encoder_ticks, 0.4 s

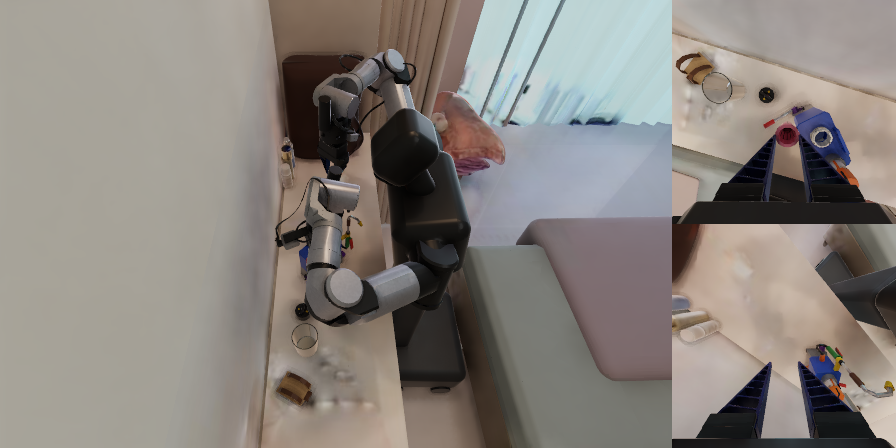R joints 37 -125 -79 -125 -127 89 103, 253 -221 253, -1 -2 -100, -72 70 0, 40. L joints -107 58 -60 -122 101 101 -23, 308 95 210, 26 9 -96, 34 -94 1, 35. Camera 231 654 1118, 1 -61 -79, -100 -1 0
2468,623,1146,623,598,3063,3219,40,835,2710,1361,661,3194,3193,1789,35

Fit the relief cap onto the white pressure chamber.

2469,623,1146,623,598,3062,3219,41,750,2567,1291,768,3198,3141,1837,0
